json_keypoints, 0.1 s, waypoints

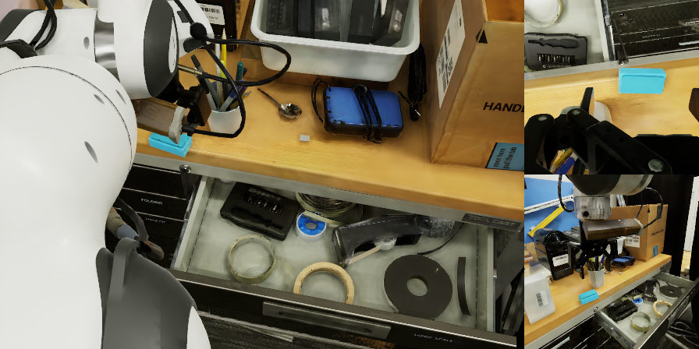R 494 201 110, 9 2 -100, 0 100 2, 87. Camera 10 -135 839, 51 19 -84, 35 -94 0
{"arm": {"points": [483.8, 198.8, 229.7, 494.4, 148.0, 109.0, 494.3, 254.9, 111.3]}}

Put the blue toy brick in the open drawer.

{"arm": {"points": [506.8, 215.2, 202.5, 517.0, 162.9, 82.4, 518.0, 269.8, 83.5]}}
